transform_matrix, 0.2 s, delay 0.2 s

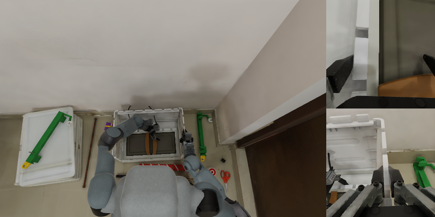R 417 -196 283, 85 5 -53, 6 -100 0, 9. L 441 -19 26, -15 -58 -80, -97 -5 22, 101. Camera 65 -25 1568, 37 -1 -93, 0 -100 2
right matrix: 0.526 0.056 0.848 0.417 0.028 -0.998 0.049 -0.196 0.850 -0.002 -0.527 0.283; gripper: 0.009
left matrix: 0.166 -0.975 -0.149 0.441 -0.811 -0.049 -0.583 -0.019 0.561 0.218 -0.798 0.026; gripper: 0.101

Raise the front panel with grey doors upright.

right matrix: 0.527 0.056 0.848 0.417 0.029 -0.998 0.047 -0.196 0.849 0.000 -0.528 0.283; gripper: 0.000
left matrix: 0.180 -0.969 -0.168 0.434 -0.812 -0.050 -0.582 -0.020 0.556 0.241 -0.796 0.063
